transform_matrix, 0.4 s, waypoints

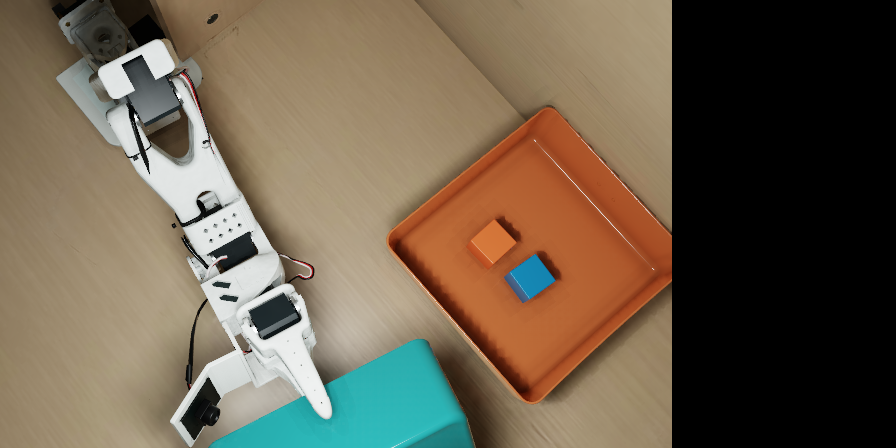R 337 -58 177, 92 -16 37, 36 -11 -93, 9. Camera 354 -59 806, -17 14 -98, 64 76 0
matrix: -0.184 0.358 0.915 0.337 -0.982 -0.106 -0.156 -0.058 0.041 -0.928 0.371 0.177; gripper: 0.009

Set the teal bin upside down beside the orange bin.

matrix: -0.181 0.113 0.977 0.320 -0.982 -0.071 -0.174 -0.056 0.050 -0.991 0.124 0.144; gripper: 0.042
